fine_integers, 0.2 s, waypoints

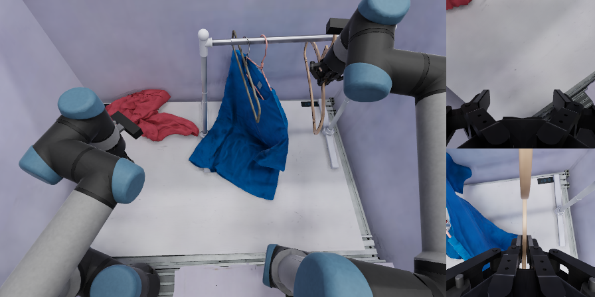R 509 -291 442, 29 -4 -96, -15 -99 0, 6. L 325 304 289, -4 2 -100, -66 -75 2, 85. Camera 10 26 976, 47 -3 -88, -4 -100 1
50938,-29139,44160,30753,-2244,4592,599,32549,30364,28873,29391,-11031,-737,8490

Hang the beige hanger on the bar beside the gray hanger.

46521,-28692,46829,30742,-2251,4630,0,32549,30364,28871,29390,-11030,-737,8489
